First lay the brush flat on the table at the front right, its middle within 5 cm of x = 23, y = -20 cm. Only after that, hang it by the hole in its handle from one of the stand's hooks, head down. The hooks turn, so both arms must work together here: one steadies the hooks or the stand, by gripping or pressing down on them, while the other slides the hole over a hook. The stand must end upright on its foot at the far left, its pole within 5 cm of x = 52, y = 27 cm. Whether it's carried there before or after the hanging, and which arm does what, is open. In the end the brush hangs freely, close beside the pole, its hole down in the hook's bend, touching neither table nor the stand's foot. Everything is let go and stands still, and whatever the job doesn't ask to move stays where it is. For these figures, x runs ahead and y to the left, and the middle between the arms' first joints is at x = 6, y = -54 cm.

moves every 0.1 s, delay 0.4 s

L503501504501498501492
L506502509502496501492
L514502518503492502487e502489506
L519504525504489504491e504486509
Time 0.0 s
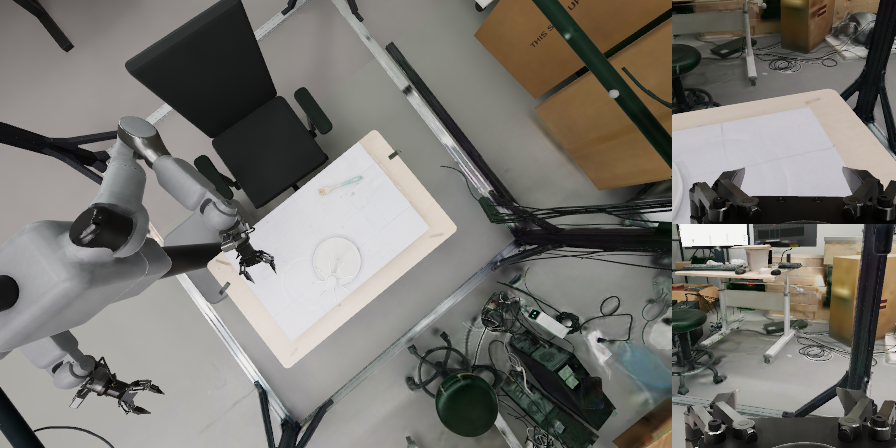C588 R323737085577530444441500419088e214700202 L428731207532555423408499462088e336687325

L520506529505488504487
L521506530505488504491
L519504525504489504494e507490507
L520503525504489503491e512488509
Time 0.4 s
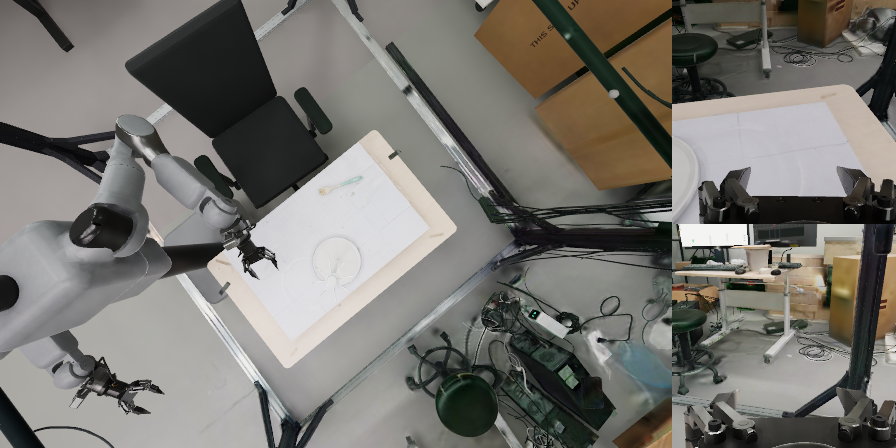C588 R323737085577530444441500419088e214700202 L432732212536558427411497454077e336686326

L519507529506489504492
L518506526505490504495
L518506526505490503491e524470517
L520507529506488504492e526468516
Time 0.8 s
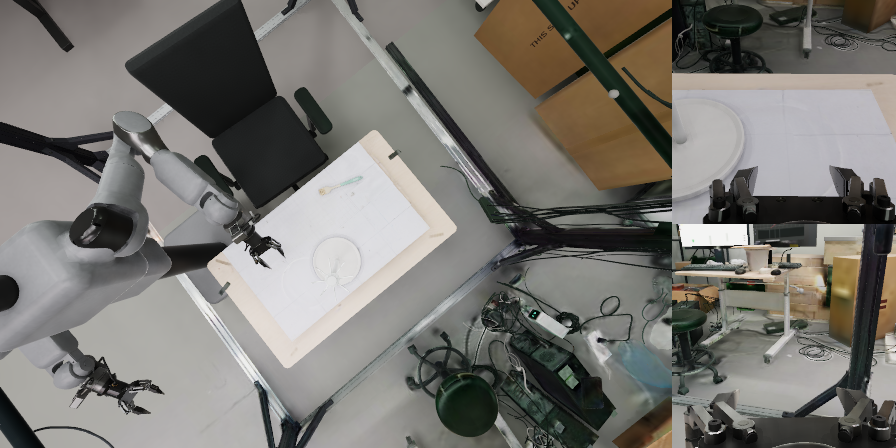C588 R323737085577530444441500419088e214700202 L440734223544565438421495439065e338682328

L517507526505490504495
L518505526505490504491
L521506529505488504492e526477509
L518505526505490503494e524479507
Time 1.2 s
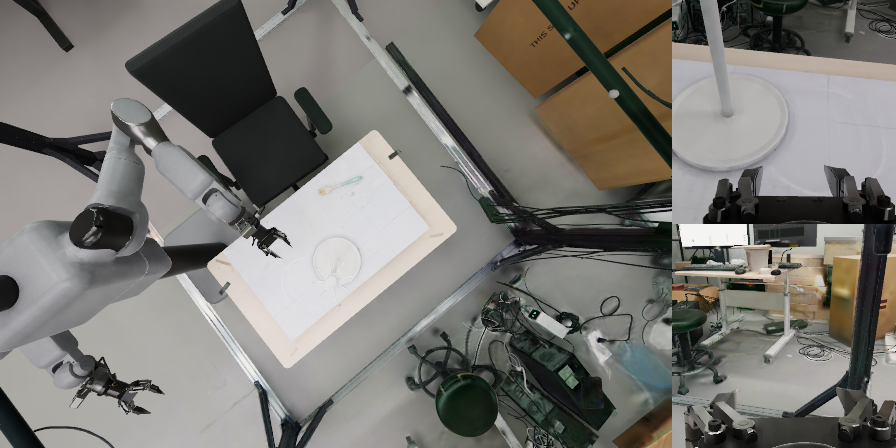C588 R323737085577530444441500419088e214700202 L448736233549571450432495427054e345674333

L518506527505490504500
L521505529505488505500
L520503525504490503500e523485503
L519504525503490504500e522484502
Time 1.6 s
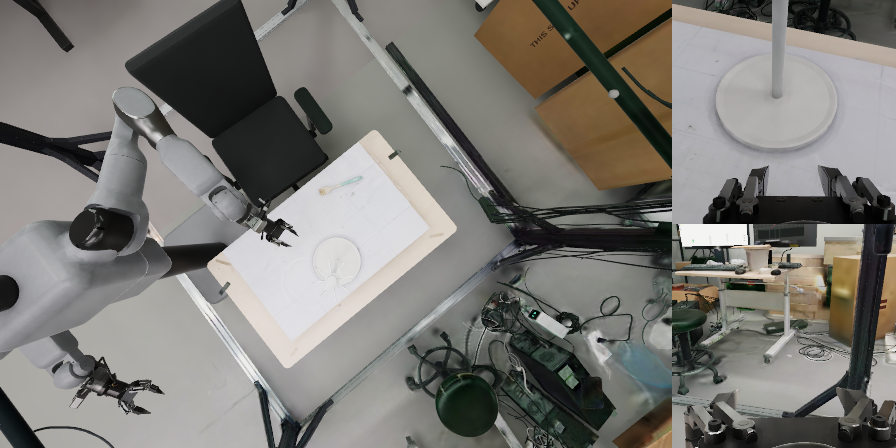C588 R323737085577530444441500419088e214700202 L455739244552577463445497416044e354667336

L520506530503488506500
L521504527502489504500
L521504525501489504500e521483500
L521505527501488506500e526476500
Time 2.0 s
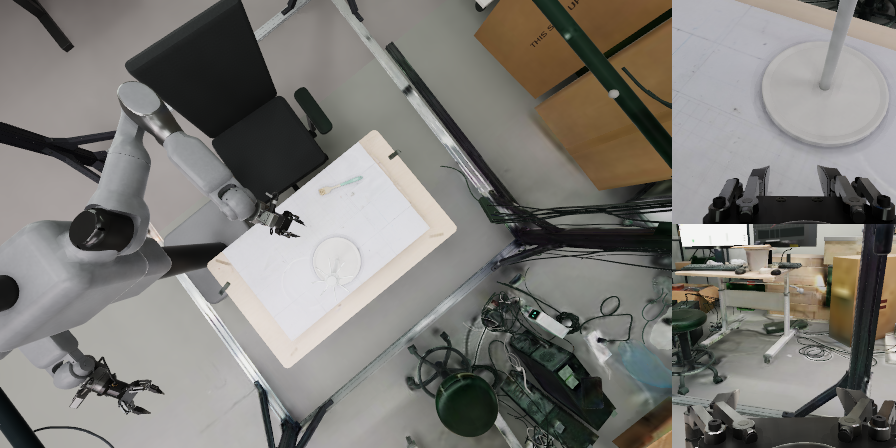C588 R323737085577530444441500419088e214700202 L462741254551582475459498409044e362662337

L520504528502490505500
L520504528501489505500
L521505530500488506500e524480497
L521503526500489505500e525474497
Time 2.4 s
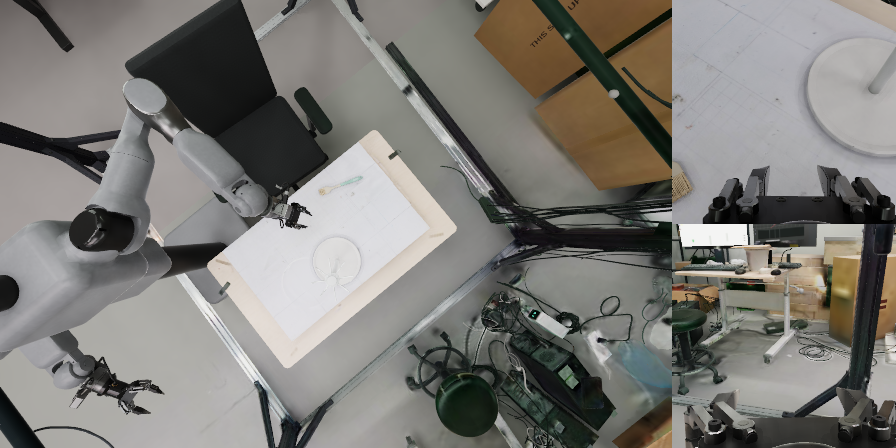C588 R323737085577530444441500419088e214700202 L470743265548587485475497403044e370658337

L520505529502489505500
L521506530502488506500
L520504527501489505500e523483493
L521503527500489505500e524479492
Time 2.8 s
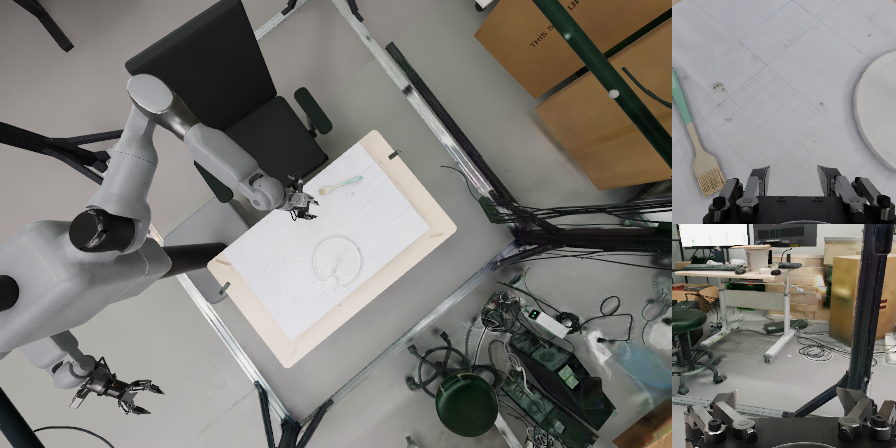C588 R323737085577530444441500419088e214700202 L477745275542590492491495401044e379652336

L521505531501488506500
L520504529502489505500
L519505526501490505500
L517507524500490505500e522494489
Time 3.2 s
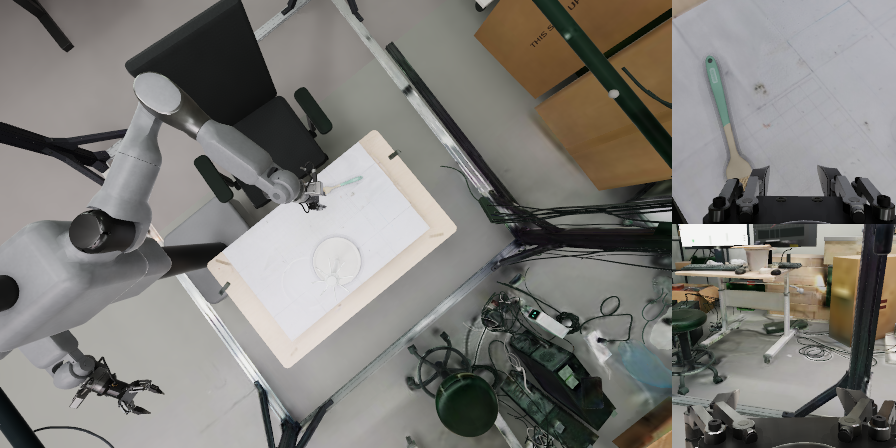C588 R323737085577530444441500419088e214700202 L485747285535594499507496400044e388647334

L516507524501490505500e521494489
L510504516501494503500
L508505512500496502500
L506508510500496502500
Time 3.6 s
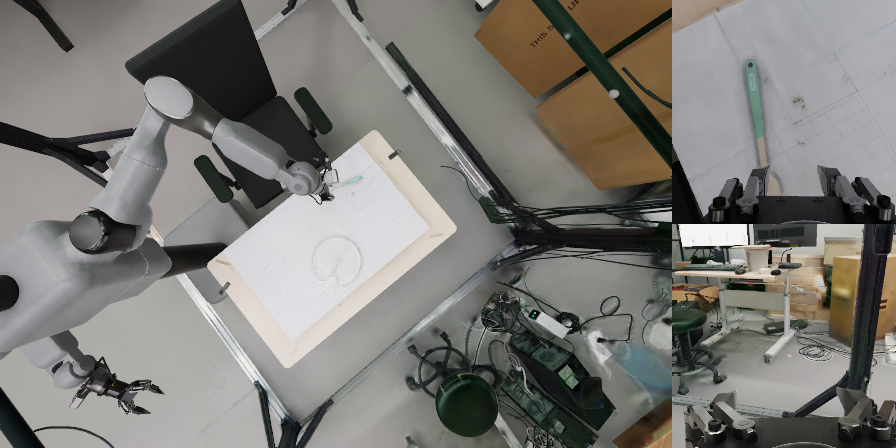C588 R323737085577530444441500419088e214700202 L492750295527596504522498403044e396644331

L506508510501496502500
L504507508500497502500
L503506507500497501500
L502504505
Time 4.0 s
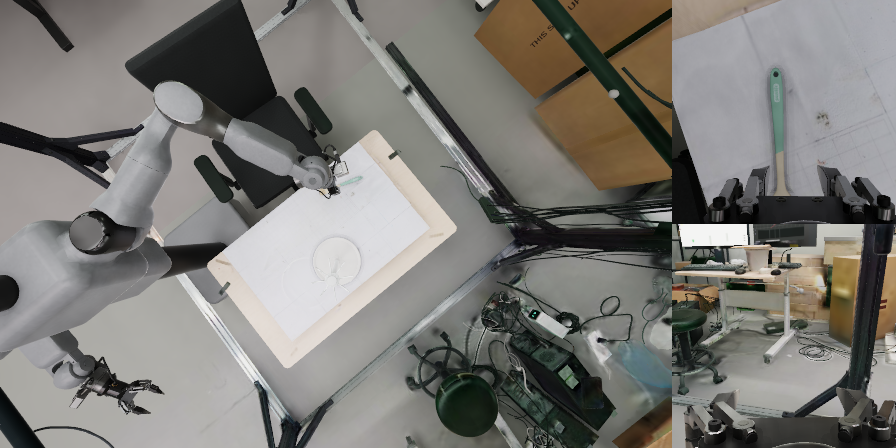C588 R323737085577530444441500419088e214700202 L496752301522597506531499405044e402643328

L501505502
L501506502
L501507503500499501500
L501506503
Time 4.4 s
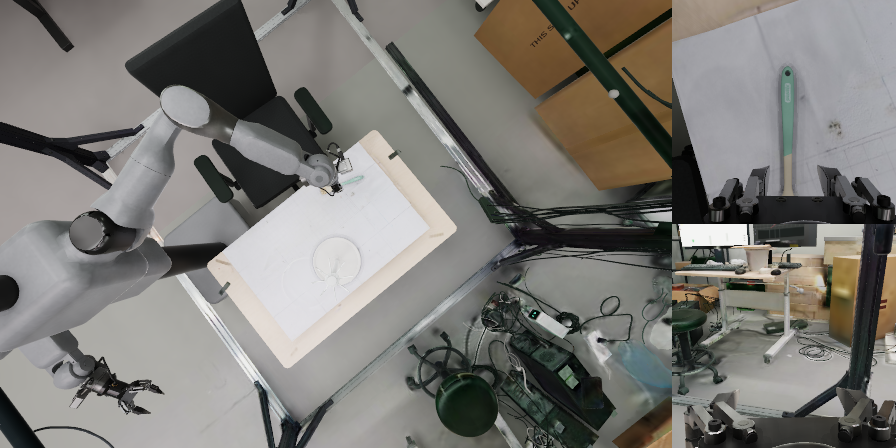C588 R323737085577530444441500419088e214700202 L498754304520598507535500406044e405643326

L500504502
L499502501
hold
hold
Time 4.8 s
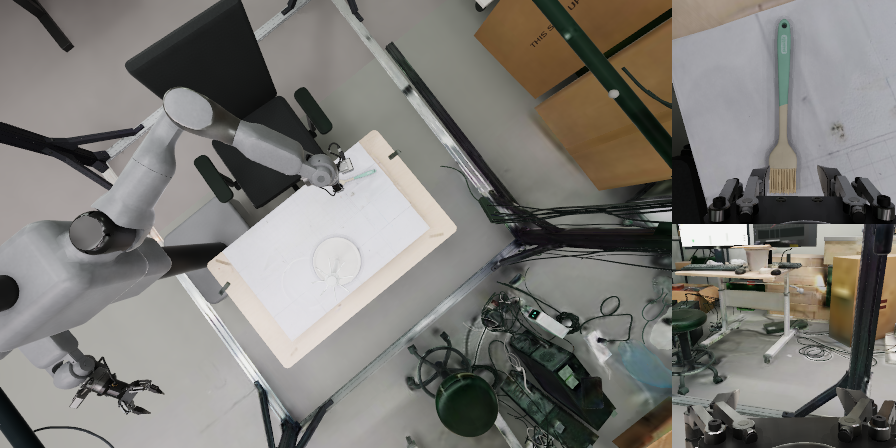C588 R323737085577530444441500419088e214700202 L498756304520598507536500407044e406643325

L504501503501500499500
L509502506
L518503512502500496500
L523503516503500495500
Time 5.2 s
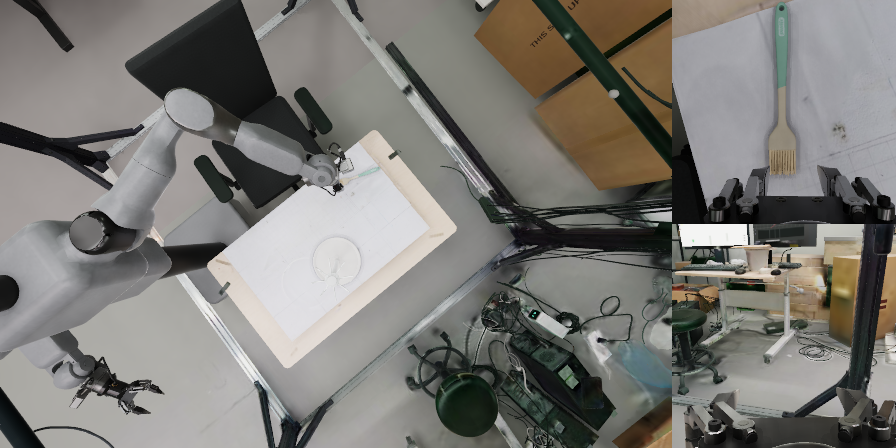C588 R323737085577530444441500419088e214700202 L498757305520598507536500407044e407643325

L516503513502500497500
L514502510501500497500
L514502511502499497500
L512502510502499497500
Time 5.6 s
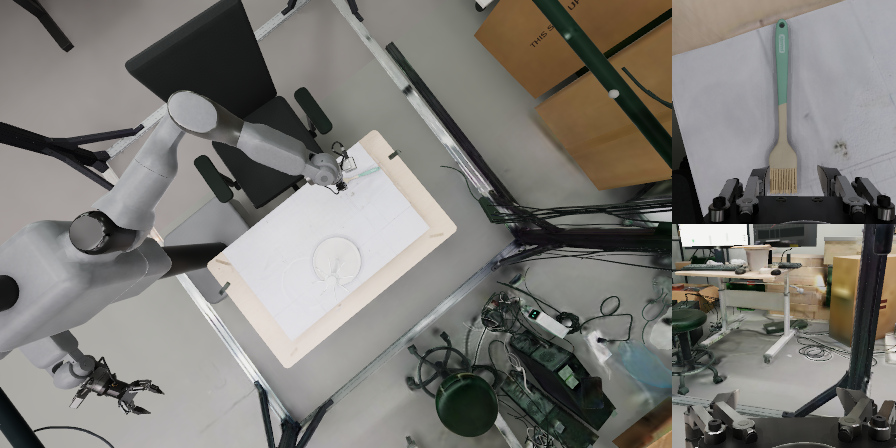C588 R323737085577530444441500419088e214700202 L504757307524597509536500407044e409643323

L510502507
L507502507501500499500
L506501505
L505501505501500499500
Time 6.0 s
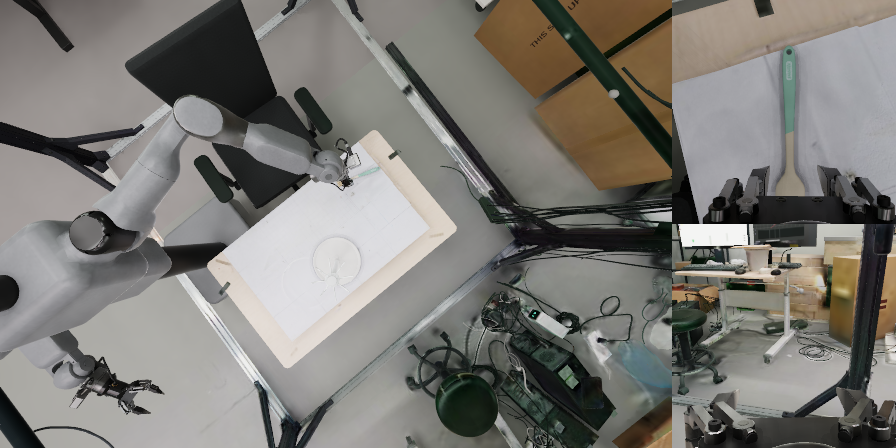C588 R323737085577530444441500419088e214700202 L510758311528595511536500407044e411643321

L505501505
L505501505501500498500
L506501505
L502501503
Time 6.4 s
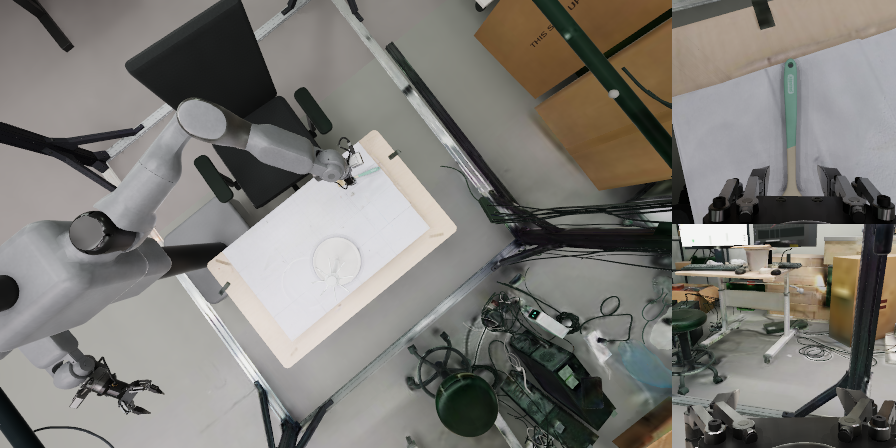C588 R323737085577530444441500419088e214700202 L513759313530595512536500407044e413643320

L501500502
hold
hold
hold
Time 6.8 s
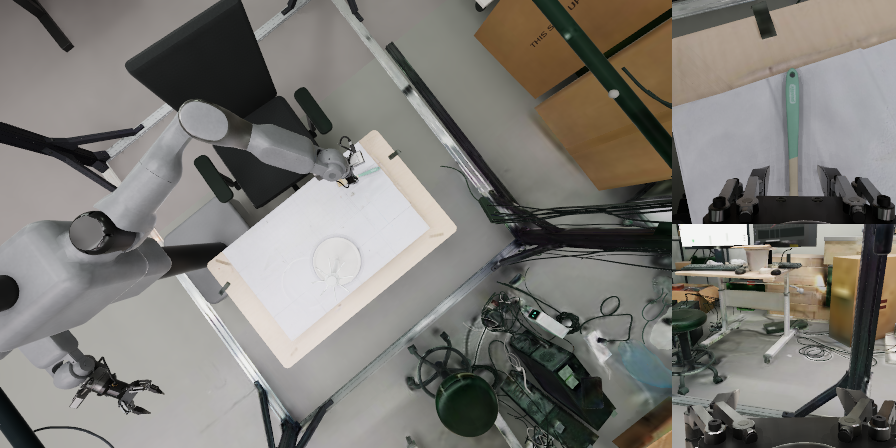C588 R323737085577530444441500419088e214700202 L515759314532594512536500407044e414643320

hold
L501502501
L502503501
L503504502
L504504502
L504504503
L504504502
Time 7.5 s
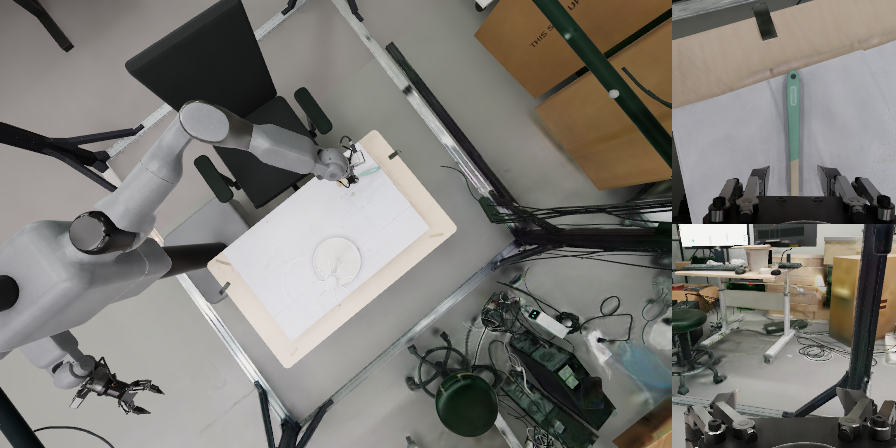C588 R323737085577530444441500419088e214700202 L515759315532594513536500407044e414643319

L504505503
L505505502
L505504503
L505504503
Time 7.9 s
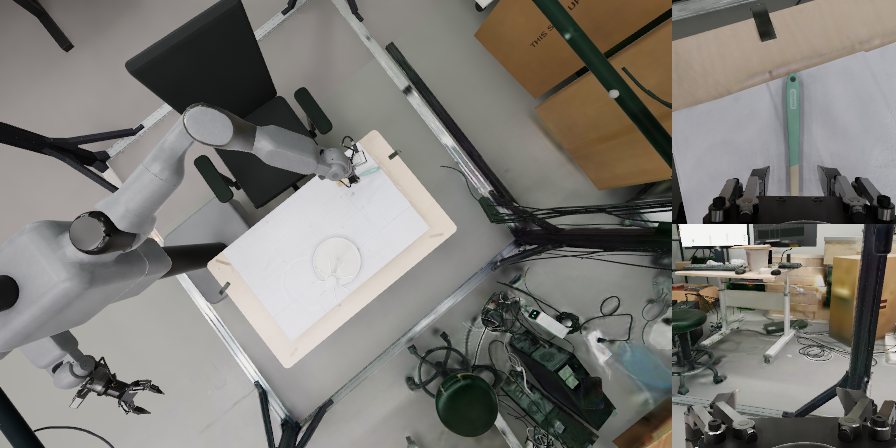C588 R323737085577530444441500419088e214700202 L517761315532594513536500407044e417643317

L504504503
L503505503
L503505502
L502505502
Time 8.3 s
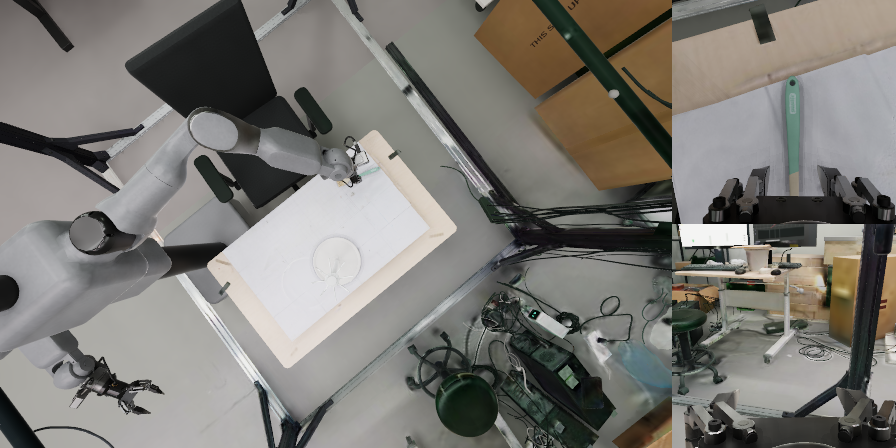C588 R323737085577530444441500419088e214700202 L519763316532594512536500407044e419643315

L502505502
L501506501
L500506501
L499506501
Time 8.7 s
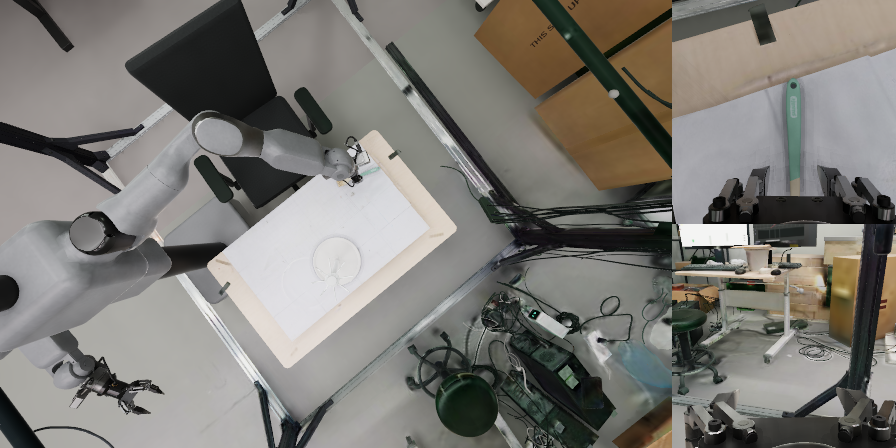C588 R323737085577530444441500419088e214700202 L520765316532594512536500407044e421643313

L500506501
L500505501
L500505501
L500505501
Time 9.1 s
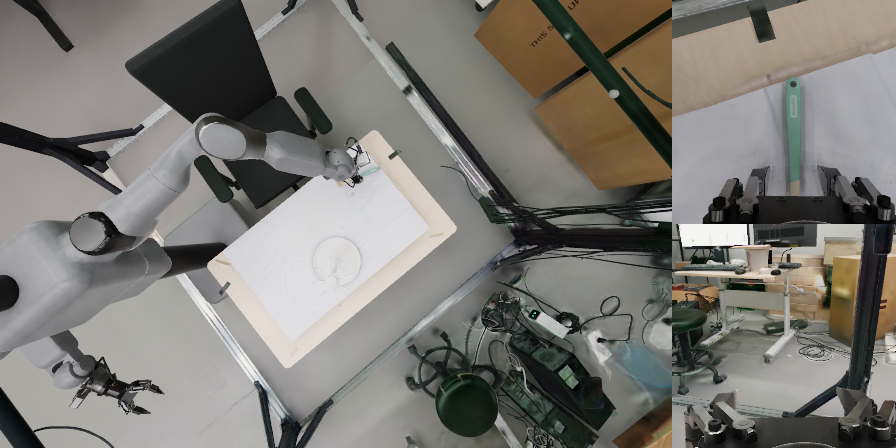C588 R323737085577530444441500419088e214700202 L520767317532594513536500407044e423643311

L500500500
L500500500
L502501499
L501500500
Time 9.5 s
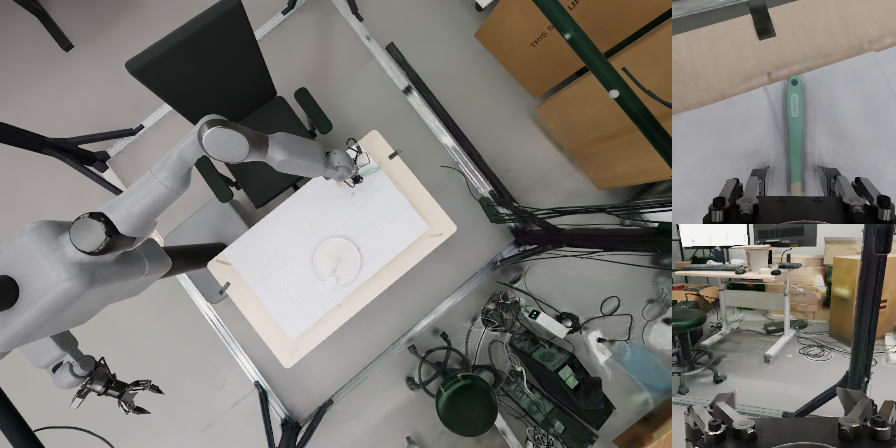C588 R323737085577530444441500419088e214700202 L521768317532594513536500407044e424643310

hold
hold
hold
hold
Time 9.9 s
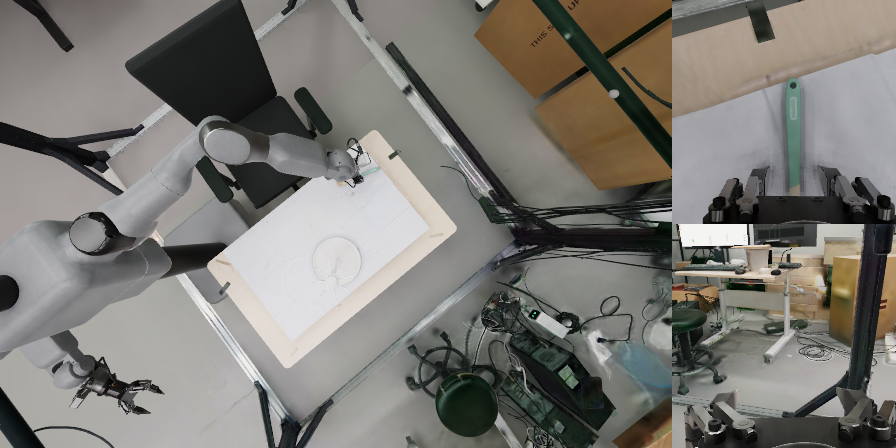C588 R323737085577530444441500419088e214700202 L521768317532594513536500407044e425643309

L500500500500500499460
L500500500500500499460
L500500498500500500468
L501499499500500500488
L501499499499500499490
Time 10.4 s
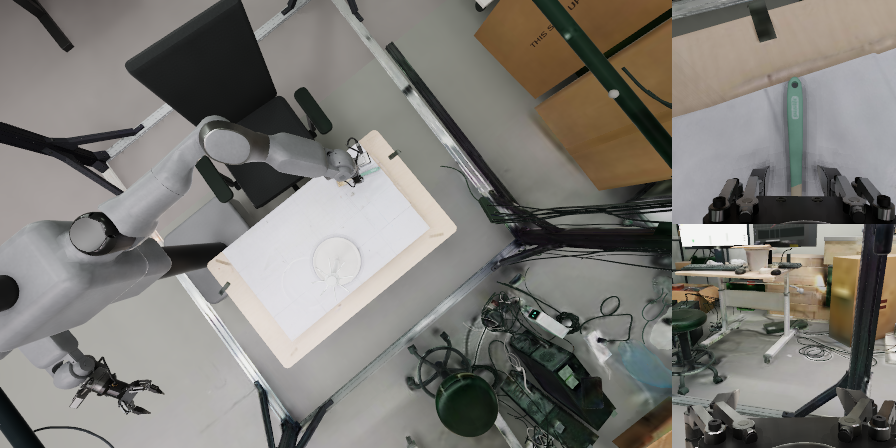C588 R323737085577530444441500419088e214700202 L521768317532594513536501407038e425643309

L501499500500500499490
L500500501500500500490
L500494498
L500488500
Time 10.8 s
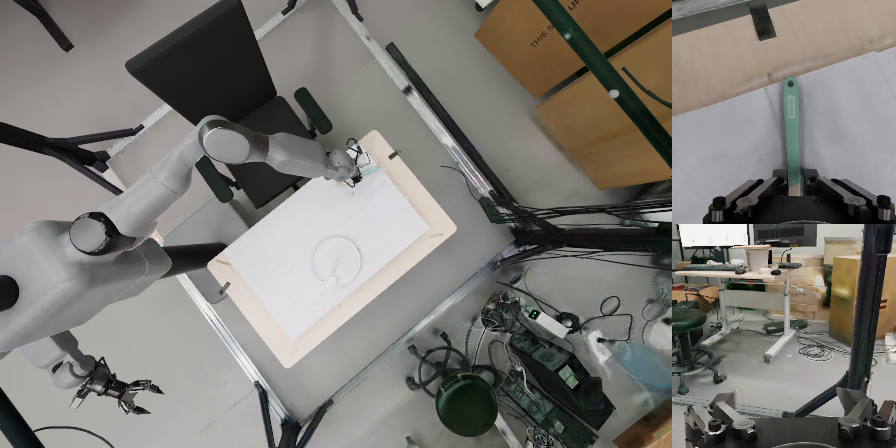C588 R323737085577530444441500419088e214700202 L521768317532594513536500407011e424643309

L494483495
L487481488
L479484478
L475489473497501499490
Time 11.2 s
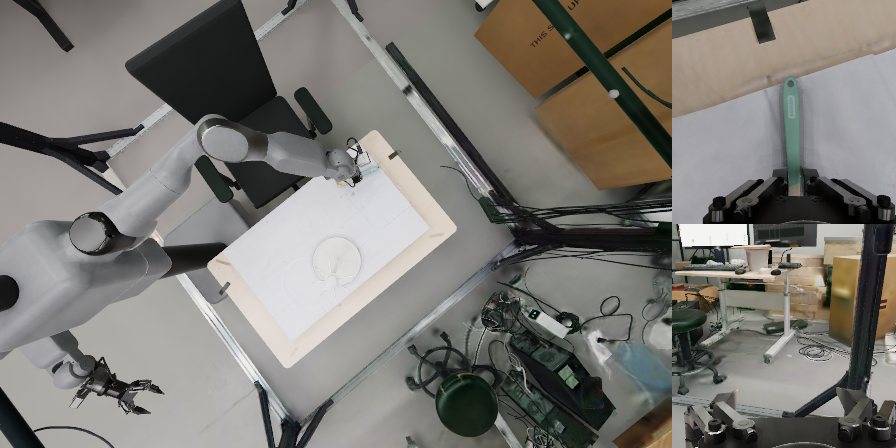C588 R323737085577530444441500419088e214700202 L521767317532594513536500407011e423643311

L478493476497502499490
L477497478
L474499476498501499490
L470500473
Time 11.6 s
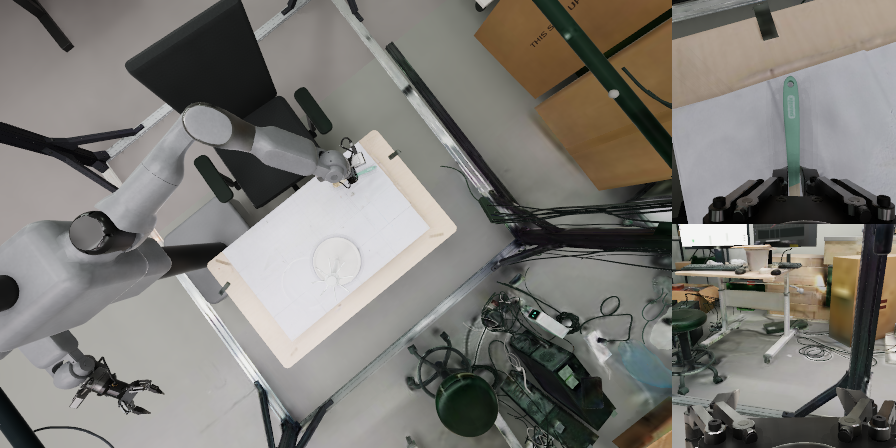C588 R323737085577530444441500419088e214700202 L515760313532594513537501407011e415643319

L480500484
L481500482
L475500481499500500490
L469501475498501500490e481504511
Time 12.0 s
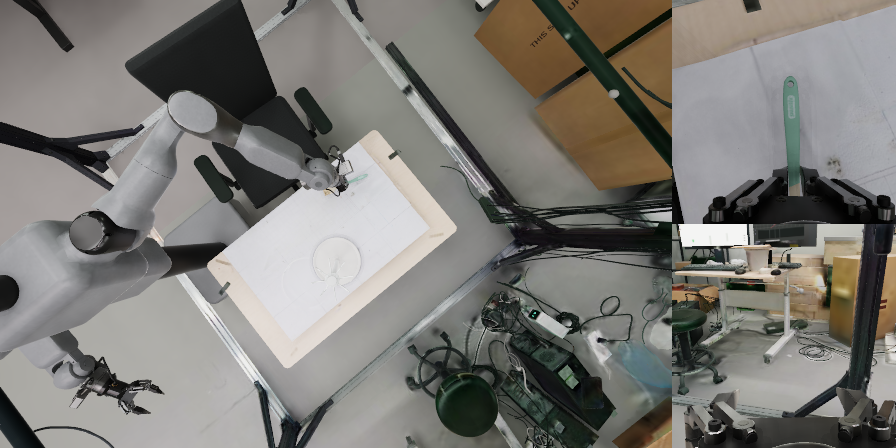C588 R323737085577530444441500419088e214700202 L505759305534594511536498407011e407643325

L480501485e487505508
L480502483498501500490
L475501481
L468502476498502500490
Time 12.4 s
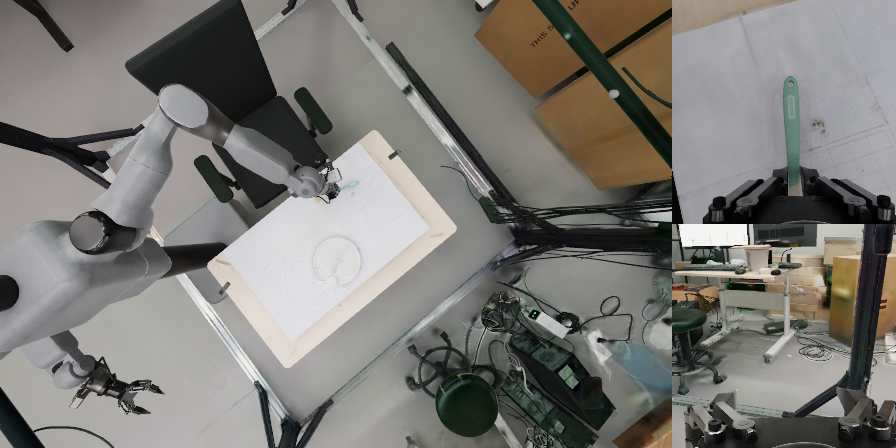C588 R323737085577530444441500419088e214700202 L496759297534594509535497407011e402643328

L479501484
L478502487
L474501482
L467502476499501500490
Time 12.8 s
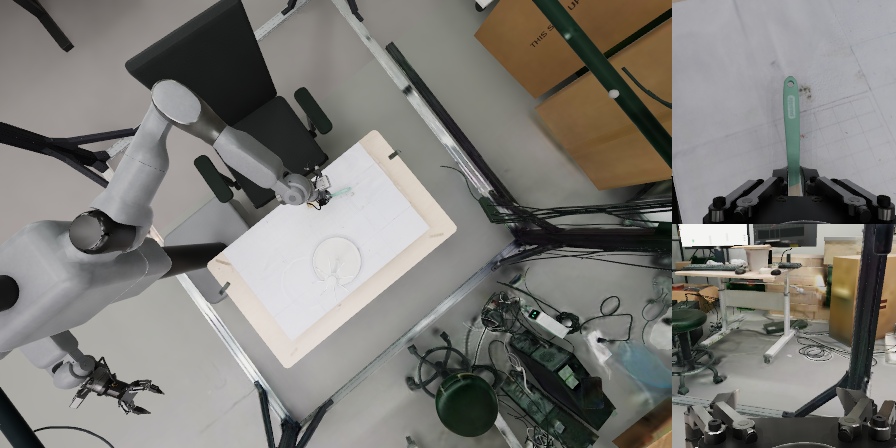C588 R323737085577530444441500419088e214700202 L488759290535594507535494406011e397644330

L479502485
L478502487
L474501483499501500490
L467502476e490504504
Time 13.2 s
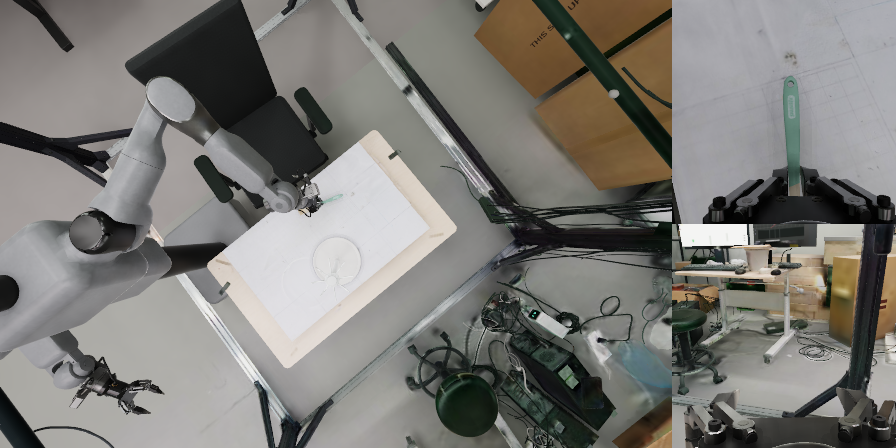C588 R323737085577530444441500419088e214700202 L478759283535593506534493406011e394644332

L479502486e493505503
L480501483498501500490
L475500481
L467501476498501500490
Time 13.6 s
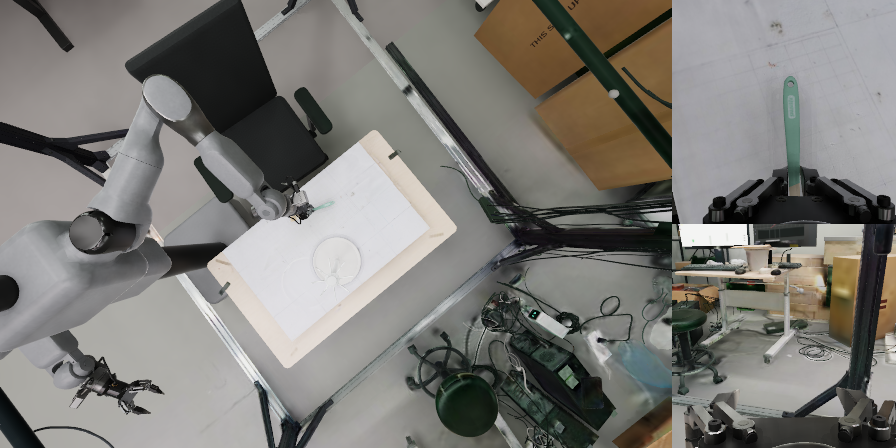C588 R323737085577530444441500419088e214700202 L469759276536593504533492406011e392644333

L478501484
L478501486
L474501483
L467502476499502500490
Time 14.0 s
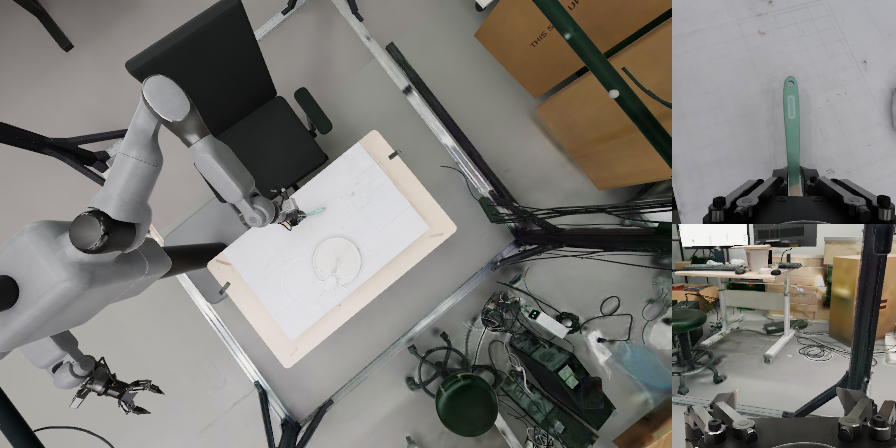C588 R323737085577530444441500419088e214700202 L461759269536593502533490406011e390645333

L478501484
L478501485
L474501482499500500490
L467501475498502500490e511504495
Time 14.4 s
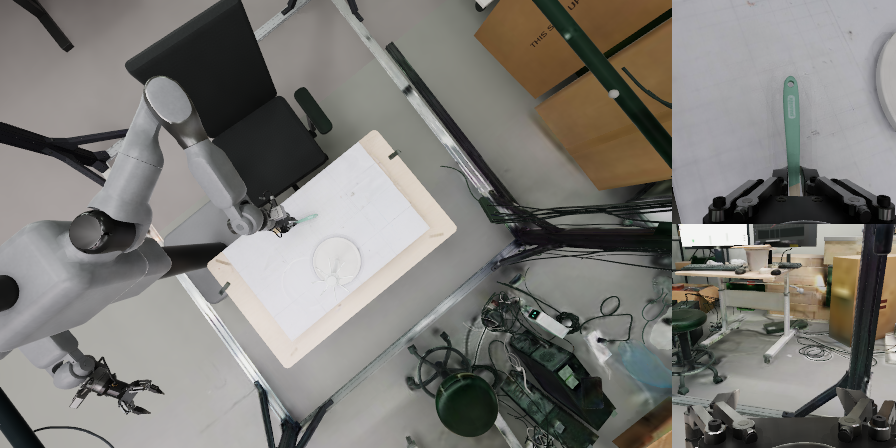C588 R323737085577530444441500419088e214700202 L452759262537593501532489406011e391645333

L478501484
L478501484
L475500481499500500490
L467501475498502501490
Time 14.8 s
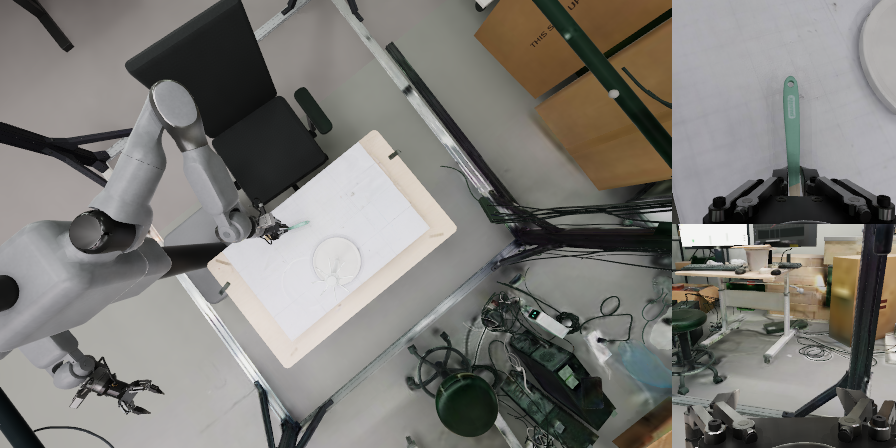C588 R323737085577530444441500419088e214700202 L442759255538593500532487406011e394645331

L478501484
L478503486
L478505484499500499490e528504481
L475505482e531504476
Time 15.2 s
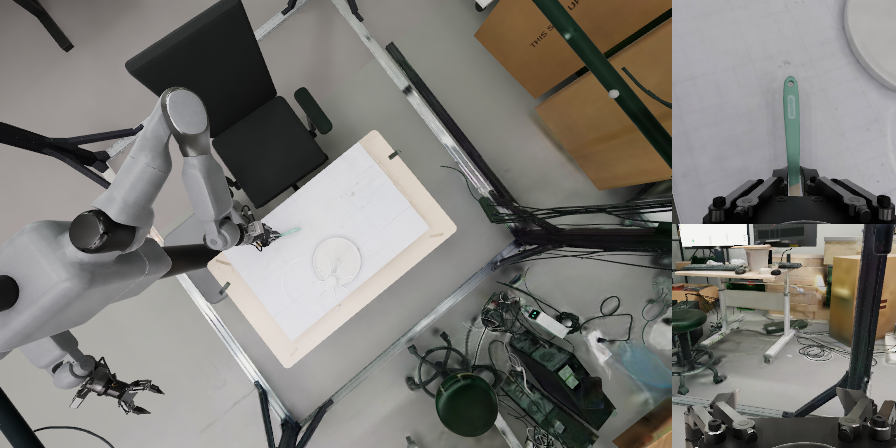C588 R323737085577530444441500419088e214700202 L433760248538593498531486406011e401646328

L481504488
L486506491499502501490
L489508492e516502485
L490508495
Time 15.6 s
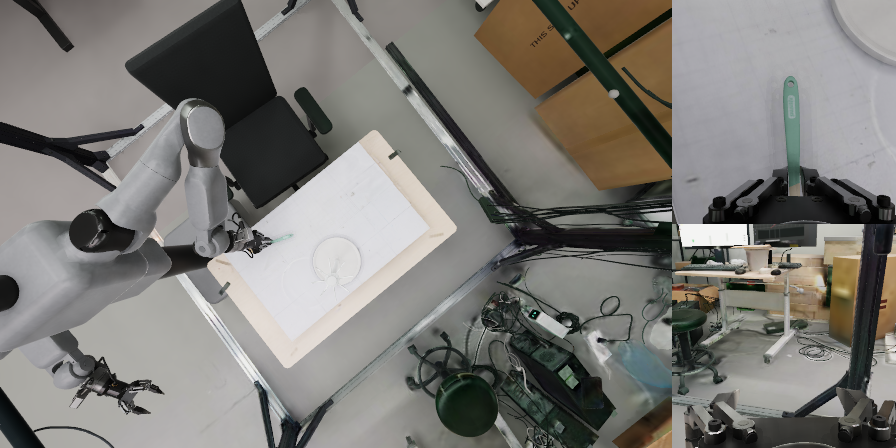C588 R323737085577530444441500419088e214700202 L425761241539592497531484406011e411647321

L494506495
L494506495e478531516
L496504497e477526517
L497505499
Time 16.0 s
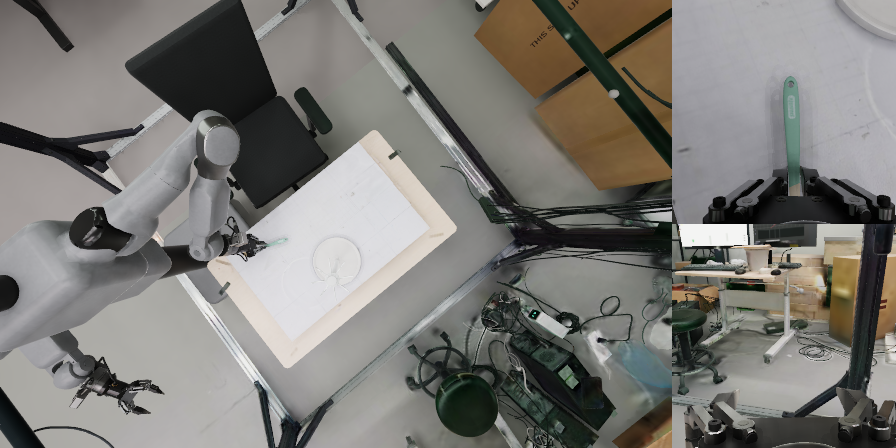C588 R323737085577530444441500419088e214700202 L420763238538592495529484406011e419648314

L500505498
L498507499e479521511
L498507500e474524514
L498505500
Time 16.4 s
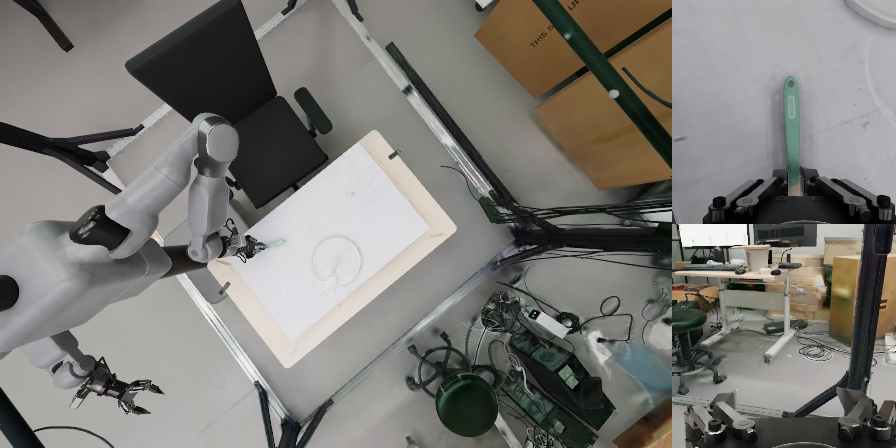C588 R323737085577530444441500419088e214700202 L418765236538593495529483406011e413658318

hold
Le493504504
Le493503504
hold
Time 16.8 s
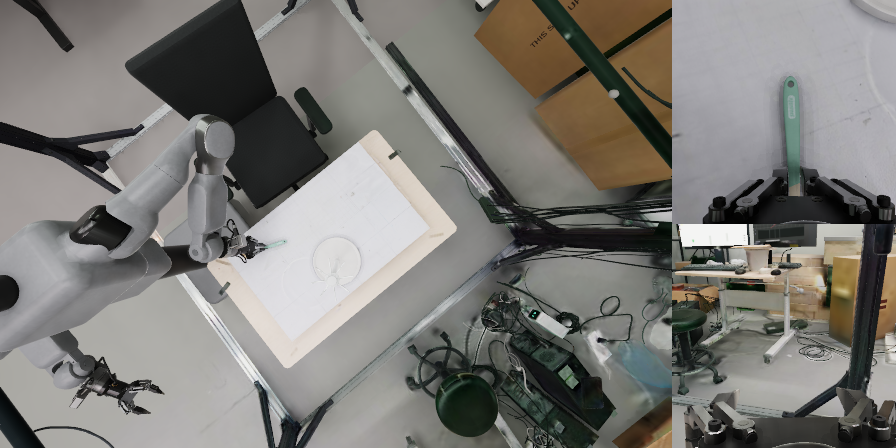C588 R323737085577530444441500419088e214700202 L418768236538592495529483406011e407665322

hold
hold
L500500500500500500522
L500500500500500500522
